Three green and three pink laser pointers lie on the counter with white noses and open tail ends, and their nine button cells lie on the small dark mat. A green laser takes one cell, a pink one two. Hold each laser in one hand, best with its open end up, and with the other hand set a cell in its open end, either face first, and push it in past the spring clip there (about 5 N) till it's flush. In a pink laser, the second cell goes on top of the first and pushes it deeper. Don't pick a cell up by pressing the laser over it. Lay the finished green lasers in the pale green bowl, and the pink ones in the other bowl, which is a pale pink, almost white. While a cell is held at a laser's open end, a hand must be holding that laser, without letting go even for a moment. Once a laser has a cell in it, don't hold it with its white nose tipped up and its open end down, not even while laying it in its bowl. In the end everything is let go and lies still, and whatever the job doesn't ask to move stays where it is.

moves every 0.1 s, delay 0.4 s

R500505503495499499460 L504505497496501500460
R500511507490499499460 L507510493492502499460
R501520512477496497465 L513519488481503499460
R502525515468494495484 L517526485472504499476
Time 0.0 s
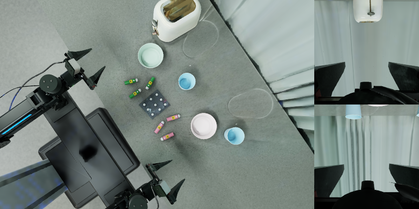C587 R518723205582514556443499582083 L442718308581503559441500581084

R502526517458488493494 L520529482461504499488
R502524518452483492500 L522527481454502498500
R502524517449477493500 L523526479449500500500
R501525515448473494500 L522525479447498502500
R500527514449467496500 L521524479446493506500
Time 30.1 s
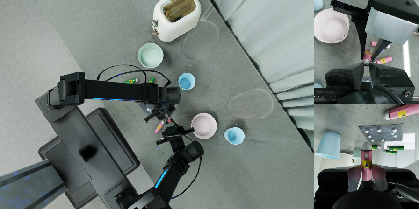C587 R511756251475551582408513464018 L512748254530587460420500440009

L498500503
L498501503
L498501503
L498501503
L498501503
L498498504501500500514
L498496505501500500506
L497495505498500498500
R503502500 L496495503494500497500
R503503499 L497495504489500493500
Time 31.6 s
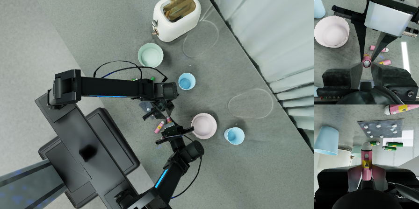C587 R510754252473548583408513462018 L511746254537578449420499440015

R502504497 L499497504
R501504497 L499499506
R501503498 L499500507
R500503498 L499500507
R500502499 L499500505
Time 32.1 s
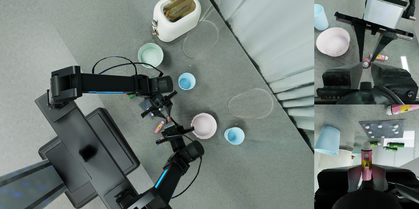C587 R511755252474548583408514463018 L511745254542569441419499441015

L500500505
L500501505
L500501503
hold
hold
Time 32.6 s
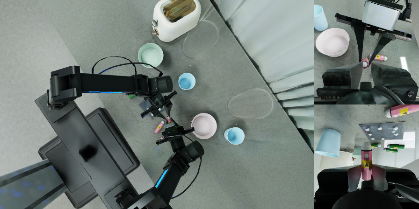C587 R511755251475550583408513464018 L511745254542569441419499441015

hold
L501501499500500500491
L502502497500500500491
L503503496
L503504497
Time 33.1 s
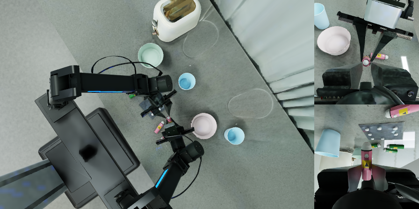C587 R511756251474550583408513464018 L511745255543570442420499440015

L502505497
L503506497
L503512495
L503518493
R498497501 L503521492
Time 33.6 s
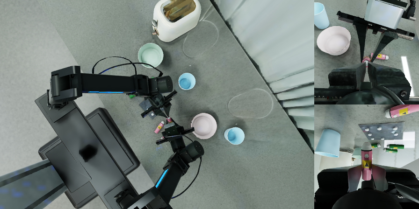C587 R511756251474550583408513464018 L511746254543570442420499440003

R496494503503498500490 L502524491
R495492504504497500490 L500518494
R493489506505496501490 L498514495
R492488507506495502490 L497512496502500503500
R492488507506495502490 L497512496502500503500
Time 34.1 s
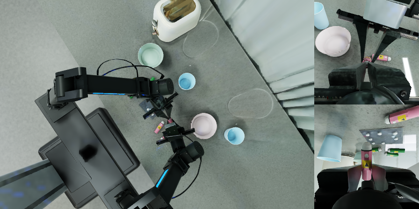C587 R513758250478554581407512467018 L513750253544568442420500440003

R492487507507495501490 L497512496502500503500
R492487507507495501490 L497512497502501503500
R493487507507495501490 L497512496502501502500
R492487507507495501490 L497512496502500502500
R492487507507495501490 L497512496502500502500
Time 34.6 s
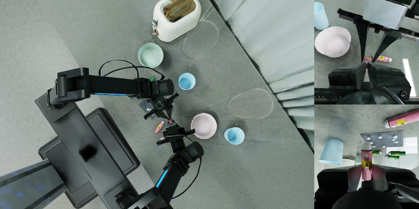C587 R513759249479555580406512467018 L514751252545568441420500440003

R492487507507495501490 L497512497502500503500
R492487507507495502490 L497512497503501503500
R492487507507495502490 L497513496503501503500
R492487507507494501490 L497515495502500503500
R492487507507495501490 L497516495502500503500
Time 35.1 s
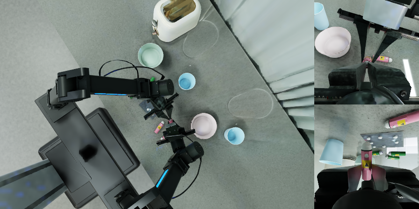C587 R513759249479556580406512467018 L514751252545567441420500439003

R492487507507495502490 L497517495503500503500
R491487507507495502490 L497517495503501503500
R491486508507494502490 L496516495503501503500
R490486508508494502490 L496516495503500503500
R490486508508494502490 L496515496503500503500
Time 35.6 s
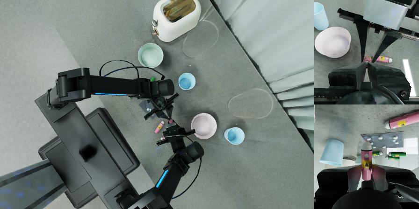C587 R513759249480556580406512467018 L514751252545567441420500440003

R490485509508494502490 L496515496503500503500
R490485509508494502490 L496515496503500503500
R490485508508494502490 L496515496503500503500
R490485509508494502490 L496515496503501503500
R490485509508494502490 L492495503503501504500
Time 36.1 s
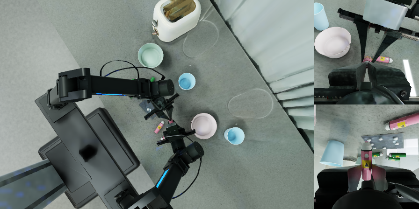C587 R513760249480557580406512468018 L514751252545567441420500440003

R490485509508494502490 L489476511503500504500
R492487507507495502490 L488472513502500503500
L491476511
R503510495495503500490 L487493519504501502500
R507514493493505499490 L483502529507501504500
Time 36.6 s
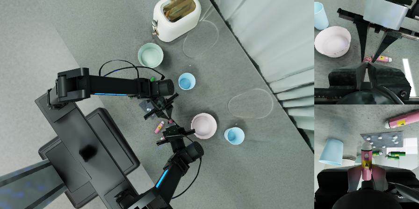C587 R511756251476551582408513464018 L512747254543569442421499439003

R508513494493505498490 L481526541511501507500
R506510495495504499490 L480542546513501509500
R512506495495502498490 L483554546513502509500
R519503494493501498490 L484556542512502508500
R535502492485501495490 L486550533508502505500
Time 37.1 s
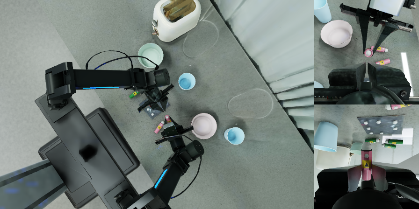C587 R510754252473548583408513462018 L506745265539576448421499439003

R546503488478501494490 L489543527505502502500
R552505486469501493490 L493531517
R553506485464502494490 L495522511
R549507486462503494490 L498511504
R545508486463503494490 L499505501
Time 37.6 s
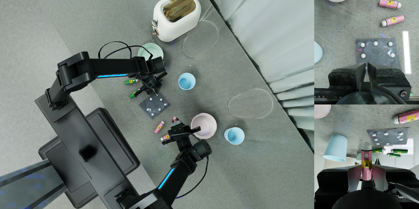C587 R523755250478562575408513463018 L499769283530587460420499439003

R537512488465503494490 L500502500
R532515489467504494490 L499502499
R521525492475504495490 L499502499
R514532494482503497490 L499502499
R508536497491502499490 L499502499
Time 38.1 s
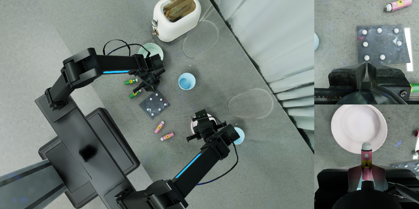C587 R547756247490592537407505462018 L498774286530587461420500440003

R505537500496501499490
R503531503
R501528504
R500520504
R500515503
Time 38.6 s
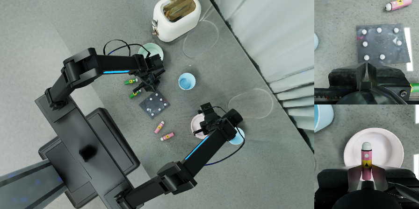C587 R556771245496600508406499465018 L497774286529587461420500440003

R500508501
R500504499
R499503499
R499502499
hold
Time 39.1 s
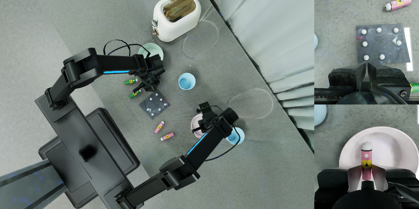C587 R556779247497600508406500465018 L497774285529587461420500440003

hold
hold
R500501500499500500514
R500501499500500500506
hold
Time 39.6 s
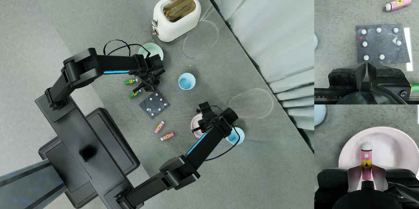C587 R556780246497600508406500465018 L497774285529587460420500441003

hold
R501498501
R501498501
hold
R500491500
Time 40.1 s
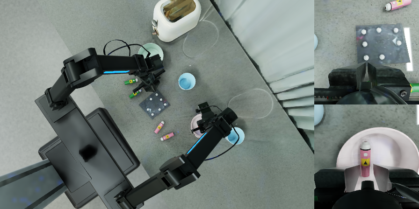C587 R556781246497600507406499465024 L497774285529587460420500441003

R500484499
R495472497
R491464496
R487468496499487500500
R483477497499474500500
R478486496498457498500
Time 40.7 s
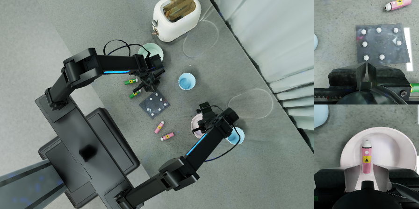C587 R556775246498600508406501465024 L497774285529587460420500441003

R476487496498446497500
R476491497498439495500
R475495497498436495500
R474502496498436496500
R473506496497437496500
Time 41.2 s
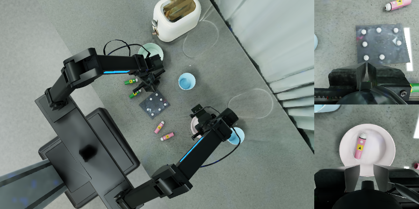C587 R549762244497600507431503428024 L497774285529587460420500441003

R470512495497439497500
R468516495497441497500
R469520495498449498500
R470523495498456498500
R475522495499468498500
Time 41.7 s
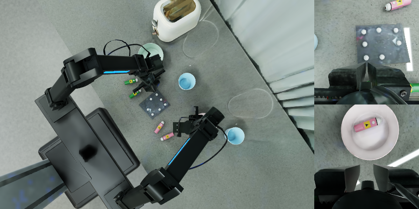C587 R537763243498600502521503402024 L497774285529587460420500441003

R478520495499477498500
R485515496499488498500
R489511497499495499500
R495506497
R498502497
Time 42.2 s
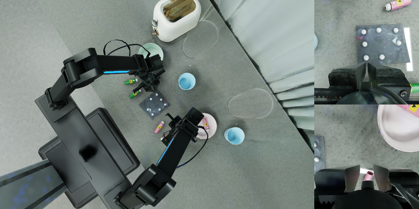C587 R524773241498600501574502432024 L497774285529587460420500441003

R499501497
R499501496
R499501496
R498501496
R499500497
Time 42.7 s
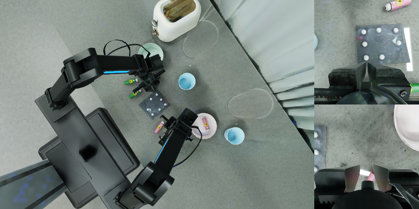C587 R521776241499600501576502435024 L497774285529587460420500441003

R499500497
R500500498
hold
hold
hold
R492500499500499500511 L503501497504500502523
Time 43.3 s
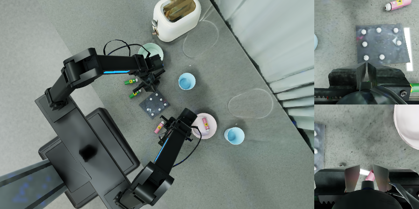C587 R521776241499600500577501436024 L497774285529587460420500441003

R485500498500499500511 L505502494507500505523
R471501499500497500507 L506504493516499511513
R462502499500495499500 L505505494522499516500
R463504499501494499500 L502507498524498517500
R470505500501496499500 L497508502523498517500
R484511501 L495509506519498514500
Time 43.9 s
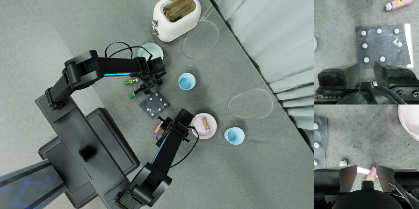C587 R515776239499600499578500437034 L499775283524592468419501441025

R492516502 L495508507515498511500
R499517501 L496509506509498506500
R500515502 L497509505505499503500
R501509502 L499506503
R501504502 L500502503
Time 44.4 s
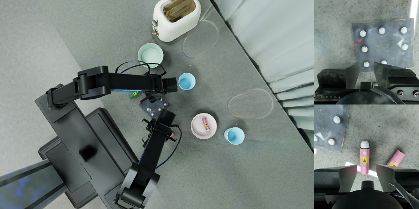C587 R502780238500600498582499443034 L501779281503600498418501442026

L500500503
L500499503
L500499503
L500500502
hold
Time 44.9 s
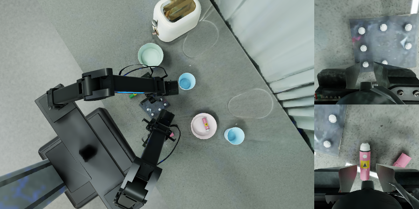C587 R502783239500600499582499442034 L500781281501600501419501442026

hold
hold
hold
L500499500
L500498500
hold
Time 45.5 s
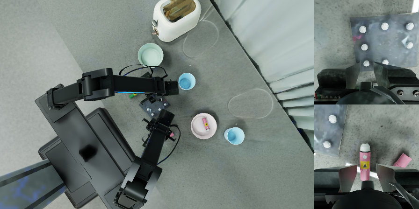C587 R503784239500600499582499442034 L500781282500600502419502442026

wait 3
R499500500500500500466 L501499500500500499474
R500500500500500500466 L501499500500500499474
R500500500500499500480 L501499500500500500487
R500500500500499500483 L499500500500500500491
R499500500500499500483 L499501500500500500491
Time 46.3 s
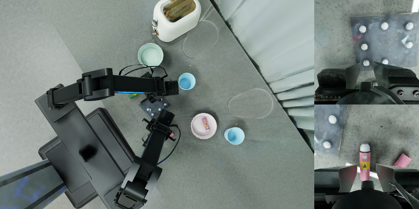C587 R503784239500600499582499442021 L500781282500600502419501442013

R499500500500500500483 L500501500500500500491
hold
hold
R500491500
R502483500
